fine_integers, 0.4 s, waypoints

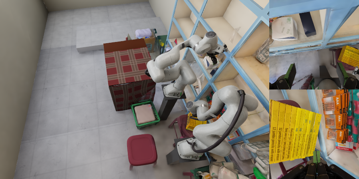R 201 6 -173, 61 -8 -79, 78 -10 62, 0. L 246 369 291, 48 4 -88, 0 -100 -4, 88. Camera -555 -489 1264, 5 53 -85, 100 -9 0
20069,606,-17265,19370,17024,5866,11,24634,36891,29074,-30045,164,-7696,8759

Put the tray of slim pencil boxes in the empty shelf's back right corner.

32415,-2568,-25587,19214,17509,1898,0,24634,36891,29076,-30045,163,-7697,8760
